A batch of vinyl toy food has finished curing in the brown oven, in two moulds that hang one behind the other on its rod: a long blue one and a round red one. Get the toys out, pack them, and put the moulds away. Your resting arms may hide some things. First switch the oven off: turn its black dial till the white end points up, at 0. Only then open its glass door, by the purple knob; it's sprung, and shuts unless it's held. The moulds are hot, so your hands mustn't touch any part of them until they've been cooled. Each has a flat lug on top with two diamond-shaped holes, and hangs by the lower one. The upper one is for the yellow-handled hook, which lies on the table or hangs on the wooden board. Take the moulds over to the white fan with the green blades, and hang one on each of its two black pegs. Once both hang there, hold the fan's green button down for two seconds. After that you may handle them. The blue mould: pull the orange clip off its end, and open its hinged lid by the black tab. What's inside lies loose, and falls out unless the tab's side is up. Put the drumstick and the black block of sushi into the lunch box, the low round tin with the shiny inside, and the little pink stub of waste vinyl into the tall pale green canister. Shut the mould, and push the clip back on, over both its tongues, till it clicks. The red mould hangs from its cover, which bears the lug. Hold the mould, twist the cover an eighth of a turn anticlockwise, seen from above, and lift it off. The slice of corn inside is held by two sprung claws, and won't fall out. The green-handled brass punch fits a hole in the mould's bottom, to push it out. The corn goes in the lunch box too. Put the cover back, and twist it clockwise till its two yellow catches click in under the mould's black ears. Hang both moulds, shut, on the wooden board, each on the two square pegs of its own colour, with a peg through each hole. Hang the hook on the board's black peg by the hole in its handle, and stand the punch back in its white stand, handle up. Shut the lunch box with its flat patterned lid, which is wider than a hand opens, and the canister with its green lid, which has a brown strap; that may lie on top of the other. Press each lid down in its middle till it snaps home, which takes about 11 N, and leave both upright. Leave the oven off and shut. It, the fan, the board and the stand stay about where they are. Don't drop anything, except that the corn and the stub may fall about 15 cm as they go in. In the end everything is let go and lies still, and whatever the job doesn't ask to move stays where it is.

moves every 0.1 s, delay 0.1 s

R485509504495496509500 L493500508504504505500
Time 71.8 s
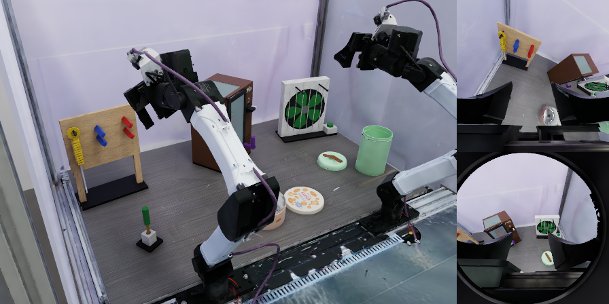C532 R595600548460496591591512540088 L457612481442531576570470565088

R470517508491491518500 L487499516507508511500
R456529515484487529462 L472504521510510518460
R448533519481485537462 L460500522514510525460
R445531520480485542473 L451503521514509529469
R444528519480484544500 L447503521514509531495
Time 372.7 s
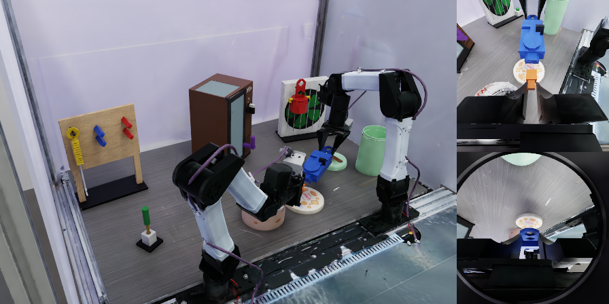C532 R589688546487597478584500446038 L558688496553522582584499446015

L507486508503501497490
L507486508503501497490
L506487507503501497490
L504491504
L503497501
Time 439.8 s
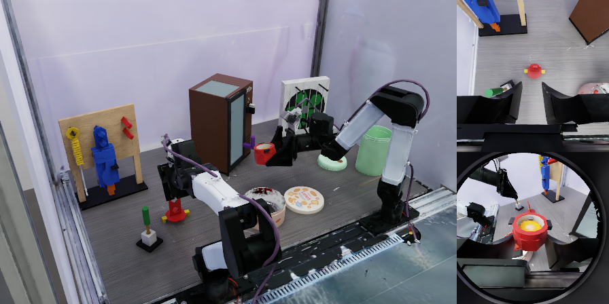C532 R532675521402502479480523595067 L465678483463557573589500545042

R508481491463514468490 L512462453460499476500
R509483490462514468490 L506474456463500477500
R510486489462513468490 L495500460465501479500
R510486488462513468490 L485512466468501481500
R511482486463512469490 L473532467469499483500
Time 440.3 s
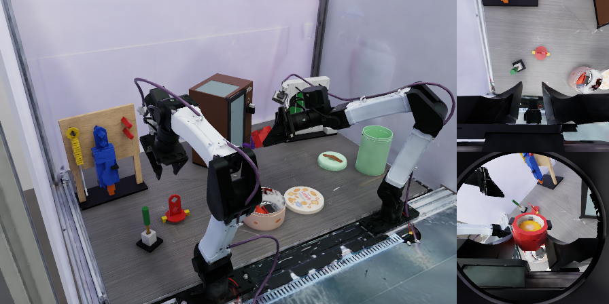C532 R531660520404525489506559580067 L459661475474587543585500552042

R512478484464512469490 L464542468469498485500
R511479484463511470490 L469542473475499486500
R511482483463511469490 L476537479480500487500
R511488479462510470490 L490522487487501490500
R510489475461508471490 L498511492493502493500
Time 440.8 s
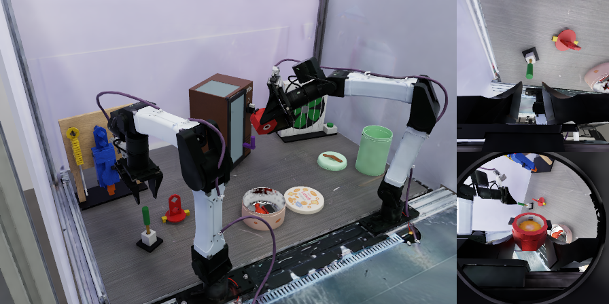C532 R530645519412546489535579551067 L446678469490599512582501557042

R508497473461508472490 L503501494496502495500
R506502473462508473490 L504497493498502497500
R503511471462508474490 L504496493498502497500
R501517470462509474490 L505496492497502497500
R500530466461509474490 L504496492497502497500
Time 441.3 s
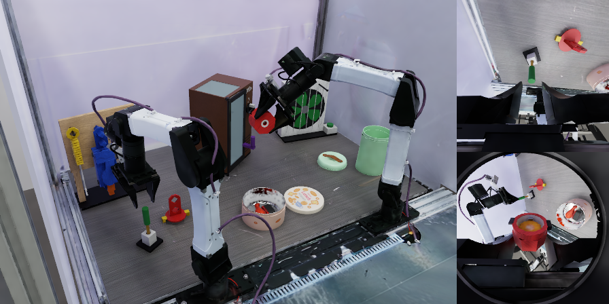C532 R529643515425562478561578514067 L445680469492599509582501557042

R500539464461509473490 L504496492497502497500
R499542462461509474490 L505497492497501497500
R499546461461508474490 L505499493497501497500
R499545462460508474490 L504500495498501498500
R498541462461508476490 L502500498
